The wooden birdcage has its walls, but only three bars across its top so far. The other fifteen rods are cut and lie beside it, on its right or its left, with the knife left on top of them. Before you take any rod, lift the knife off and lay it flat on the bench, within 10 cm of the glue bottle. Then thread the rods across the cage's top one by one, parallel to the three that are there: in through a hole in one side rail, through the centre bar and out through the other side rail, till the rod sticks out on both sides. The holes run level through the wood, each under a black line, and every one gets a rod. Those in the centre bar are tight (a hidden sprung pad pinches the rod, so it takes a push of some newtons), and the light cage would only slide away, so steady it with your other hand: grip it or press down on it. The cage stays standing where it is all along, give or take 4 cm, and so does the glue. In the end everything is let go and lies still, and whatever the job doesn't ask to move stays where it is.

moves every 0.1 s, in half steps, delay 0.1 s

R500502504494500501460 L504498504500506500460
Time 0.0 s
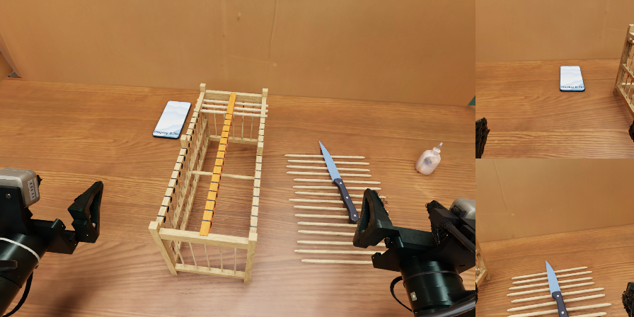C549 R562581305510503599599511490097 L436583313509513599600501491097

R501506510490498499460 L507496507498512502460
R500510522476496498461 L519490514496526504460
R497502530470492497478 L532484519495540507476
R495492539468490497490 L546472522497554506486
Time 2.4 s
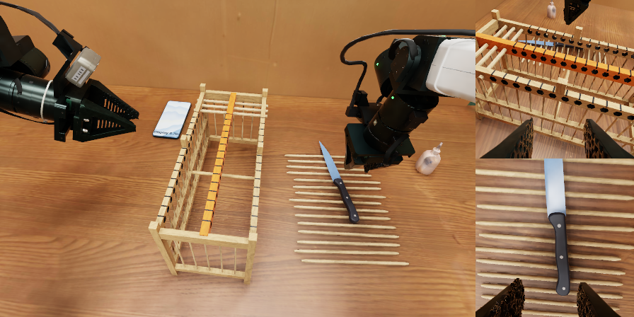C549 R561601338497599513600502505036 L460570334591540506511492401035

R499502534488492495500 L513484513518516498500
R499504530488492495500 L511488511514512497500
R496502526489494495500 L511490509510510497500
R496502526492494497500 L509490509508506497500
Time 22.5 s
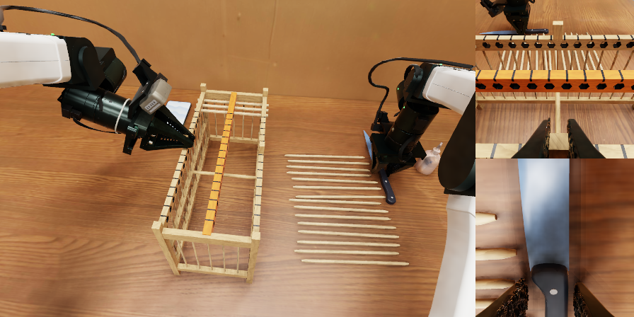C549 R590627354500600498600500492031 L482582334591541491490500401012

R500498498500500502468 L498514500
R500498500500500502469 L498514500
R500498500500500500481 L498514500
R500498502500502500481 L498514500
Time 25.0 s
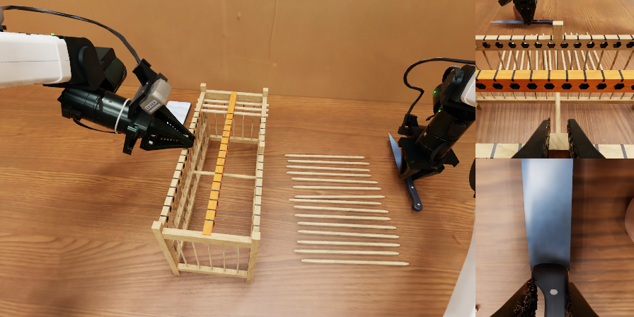C549 R603625348499600500599501489020 L482582334591541491490500401012

R505516486 L498514500
R505514486 L498514500
R505514486 L498514500
R505514486 L498514500
R505514486 L498514500
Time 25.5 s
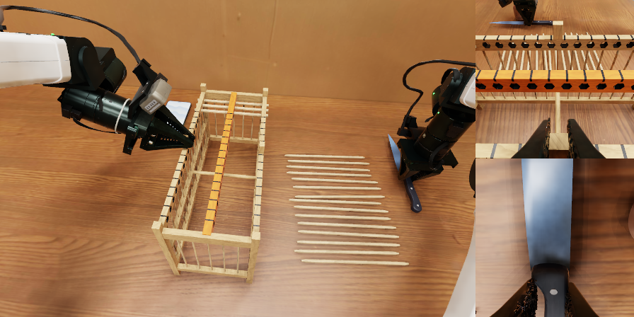C549 R603626348499600499599501490020 L482582334591541491490500401012

R503510488 L498514500
R503506492 L498514500
R504504496 L498514500
R504502498 L498514500
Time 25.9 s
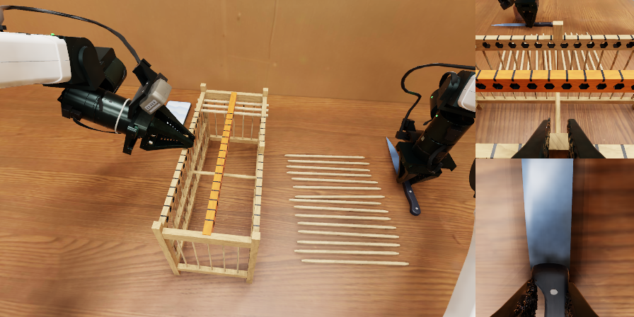C549 R602627347499600498599501490020 L482582334591541491490500401012

L498514500
L498514500
L498514500
L498514500
R502500498500500500514 L498514500
R502500498500500500511 L498514500
R502500498500500500509 L498514500
L498514500
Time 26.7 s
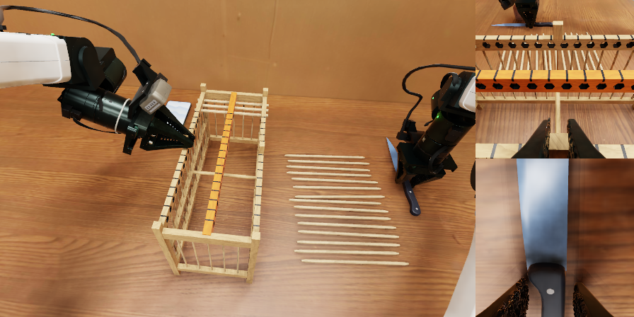C549 R603627347499600498599501489030 L482582334591541491490500401012

R496500502 L498514500
R496500502 L498514500
R499480506504500498500 L498514500
R503460510510500495500 L498514500
R505438514513500493500 L498514500
R508416517519500490500 L498514500
R510400521523500490500 L498514500
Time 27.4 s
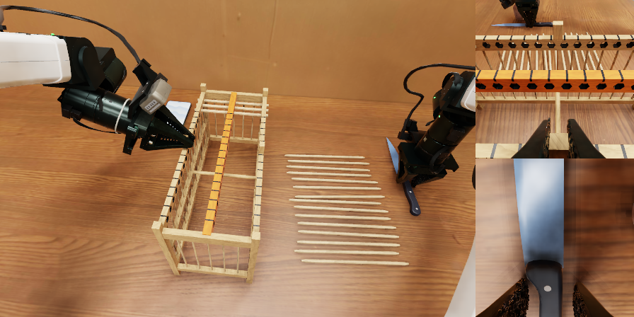C549 R603625347500600500599500489030 L482582334591541491490500401012

R510398519523500490500 L498514500
R500426518517488490500 L498514500
R492450519509476491500 L498514500
R484466520505462491500 L498514500
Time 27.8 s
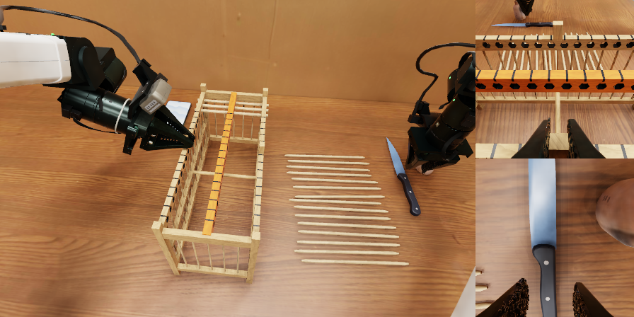C549 R604616349503600508600497493030 L482582334591541491490500401012

R476470526505452491500 L498514500
R473470531505446491500 L498514500
R473470533505444491500 L498514500
R475470534505444489500 L498514500
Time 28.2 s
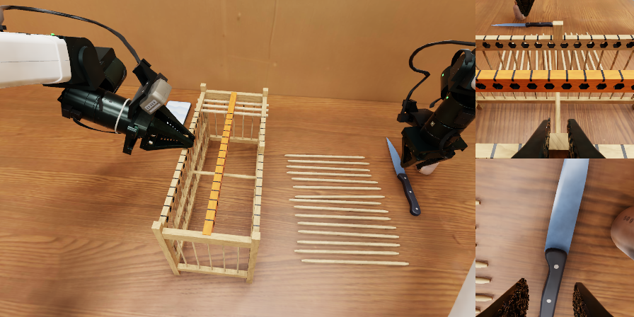C549 R601615352503600509599495516030 L482582334591541491490500401012

R473474533503442492500 L498514500
R471480533503442492483 L498514500
R473484531501442492483 L498514500
R470492529499442492493 L498514500
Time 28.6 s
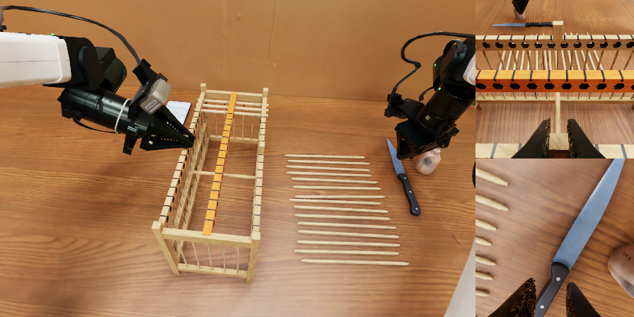C549 R597612356504599512590491543014 L482582334591541491490500401012

R470496529499442492500 L498514500
R470498527499442492500 L498514500
R470498527497442492500 L498514500
R470496529497442492500 L498514500
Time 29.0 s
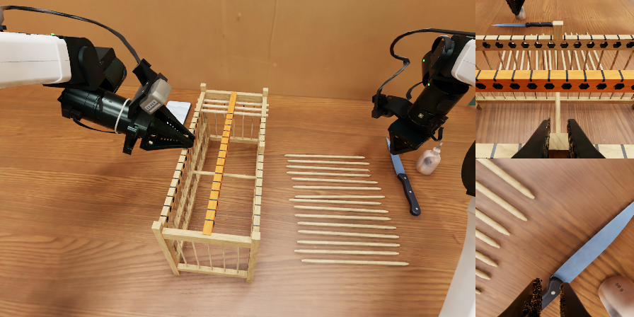C549 R593612359504599513574489566014 L482582334591541491490500401012

R470496529499442492500 L498514500
R470498527499442492500 L498514500
R470498527497442492500 L498514500
R470498527497442492500 L498514500
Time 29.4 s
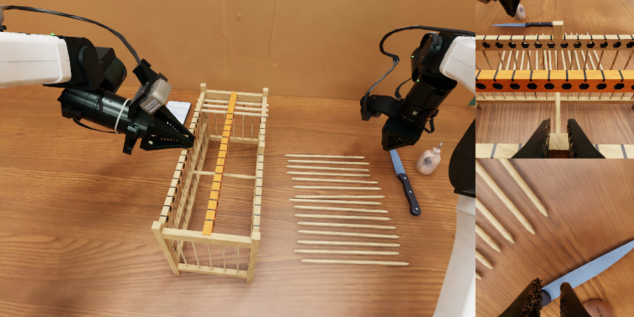C549 R590611362503599513553487584014 L482582334591541491490500401012

R468498527497442492500 L498514500
R468498525497442492500 L498514500
R468498527499440492500 L498514500
R470502525499442494500 L498514500
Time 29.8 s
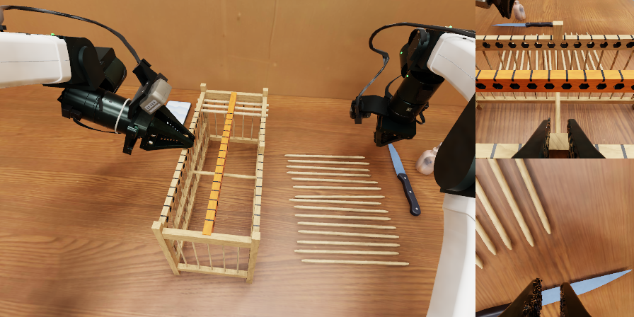C549 R586611366503599513527486595014 L482582334591541491490500401012

R470504523497444494500 L498514500
R477504516498460496500 L498514500
R481510512496474498500 L498514500
R487514507496486500500 L498514500
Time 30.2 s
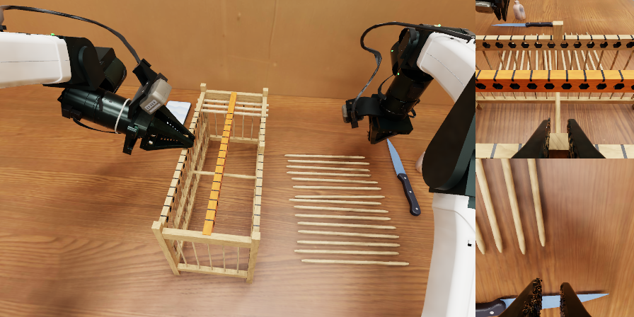C549 R583612368503599512505488599014 L482582334591541491490500401012

R488518505496492500500 L498514500
R486518503496494500500 L498514500
R486520503496496500500 L498514500
R486520501494496501500 L498514500
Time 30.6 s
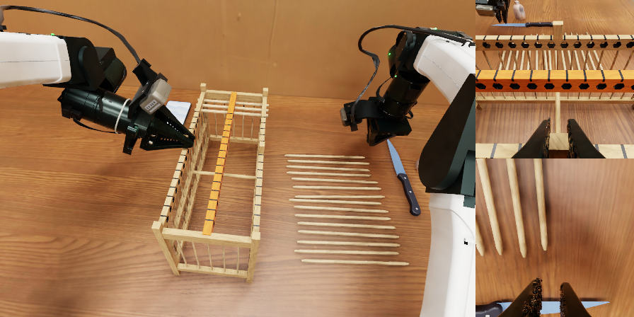C549 R583614367502599511504489599014 L482582334591541491490500401012

R488518501494496501500 L498514500
R488514503 L498514500
R491504507 L498514500
R491498507 L498514500
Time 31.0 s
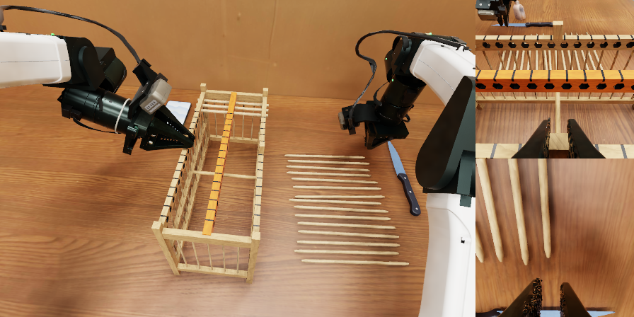C549 R583616367502600509503491600014 L482582334591541491490500401012

R491498507 L498514500
R490500505 L498514500
R494502501 L498514500
L498514500
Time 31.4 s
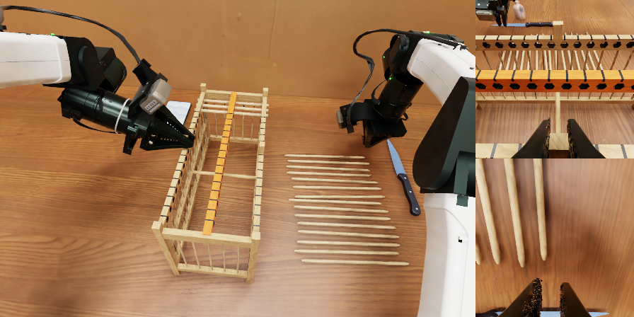C549 R582616368502600509502491600014 L482582334591541491490500401012

L498514500
L498514500
L498514500
L498514500
L498514500
R492518501496500502500 L498514500
R484532501494500503500 L498514500
R486544499492500503500 L498514500
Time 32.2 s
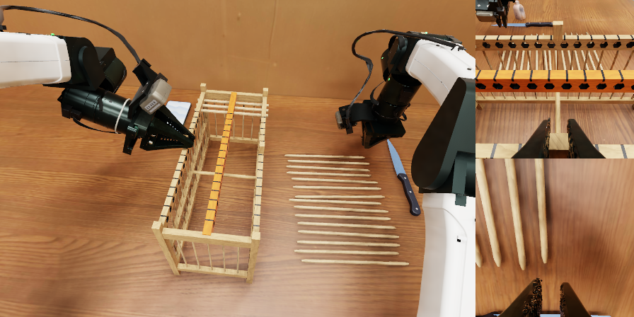C549 R581618368502600507502493600014 L482582334591541491490500401012

R488542499492502503500 L498514500
R494528501 L498514500
R498522500498504502500 L498514500
R498516500498504500500 L498514500
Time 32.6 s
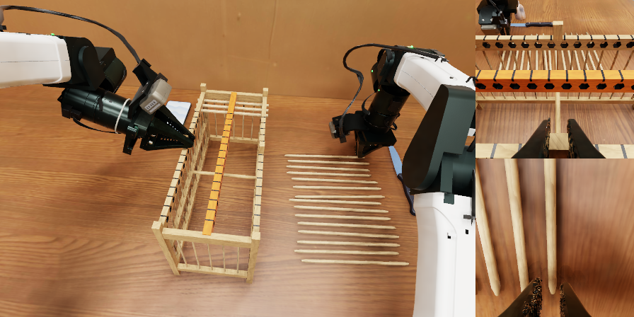C549 R580624367501600503501497600014 L482582334591541491490500401012

R498520498 L498514500
R498524498496504502500 L498514500
R498522496 L498514500
R498520498498502500500 L498514500
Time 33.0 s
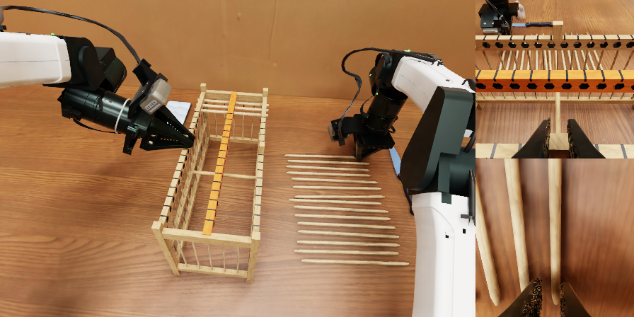C549 R580627366500600500501500600014 L482582334591541491490500401012

R498516498 L498514500
R498516498 L498514500
R498516496 L498514500
R497516494 L498514500
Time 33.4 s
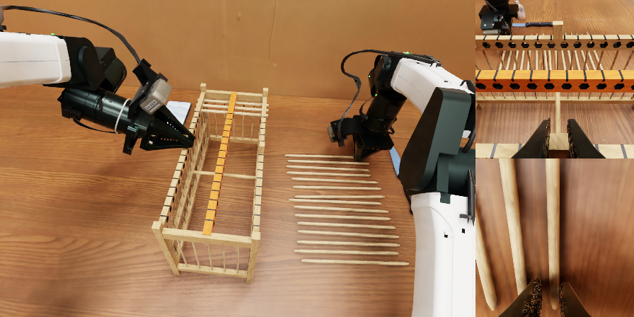C549 R580627366500600501501499600014 L482582334591541491490500401012

R497514494 L498514500
R497514494 L498514500
R497514494 L498514500
R497510494 L498514500
R498508496 L498514500
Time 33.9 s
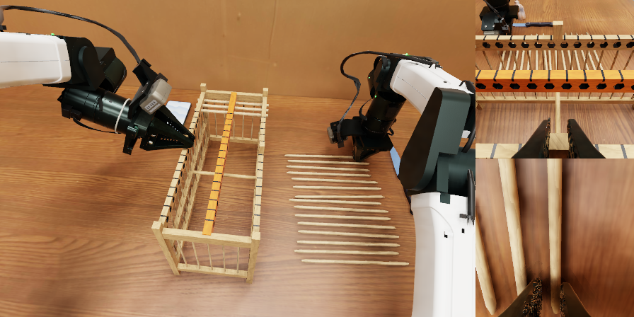C549 R580628366500600501501499600014 L482582334591541491490500401012

R498510496 L498514500
R498510496 L498514500
R498508496 L498514500
R498510496 L498514500
R498510496 L498514500
R498508496 L498514500
R498510496 L498514500
R498508496 L498514500
R498508496496502502486 L498514500
R498508496496502502486 L498514500
R498508498 L498514500
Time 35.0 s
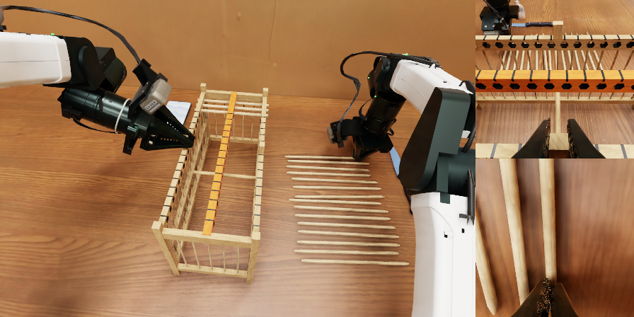C549 R580628366500600500502500600005 L482582334591541491490500401012

R498508502 L498514500
R498508500 L498514500
R498486504504500500496 L498514500
R501466508508500499496 L498514500
